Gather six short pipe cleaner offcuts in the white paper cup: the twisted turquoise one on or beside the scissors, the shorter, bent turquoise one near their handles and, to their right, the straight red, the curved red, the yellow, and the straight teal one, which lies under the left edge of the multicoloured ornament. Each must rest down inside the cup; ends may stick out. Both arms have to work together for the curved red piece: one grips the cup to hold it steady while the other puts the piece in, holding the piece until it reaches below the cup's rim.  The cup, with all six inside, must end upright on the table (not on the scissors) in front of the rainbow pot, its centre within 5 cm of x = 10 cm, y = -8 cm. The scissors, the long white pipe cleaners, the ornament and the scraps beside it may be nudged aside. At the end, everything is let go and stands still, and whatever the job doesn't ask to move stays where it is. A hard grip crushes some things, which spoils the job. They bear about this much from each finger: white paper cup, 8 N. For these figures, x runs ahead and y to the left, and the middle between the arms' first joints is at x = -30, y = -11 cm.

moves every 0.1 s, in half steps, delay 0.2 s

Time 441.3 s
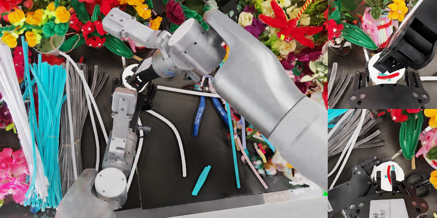C579 R477738314453588508553521582017e561663253 L479746315517531593598500482054e445668204

R499496504e508496510
R503498507
R501498504
R501498504
R501498504
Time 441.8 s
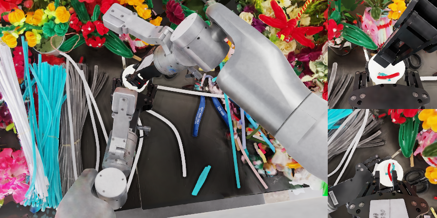C579 R477735314453588507553521582021e563662254 L479746315517531593598500482054e445668204

hold
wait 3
R504502501502500500500e503502496
R513506505506500499500e507506485
R527514510513500499500e510512471
R541520510517500497500e515516458
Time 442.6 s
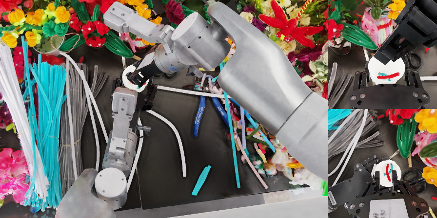C579 R478735315453588509553519583021e564662253 L479746315517531593598500482054e445668204

R556524507517500495500e519518447
R570528506520500492500e521518439
R581528504521498488500e522516433
R591530496519496486500e522512431
R593528493518496483500e522508433
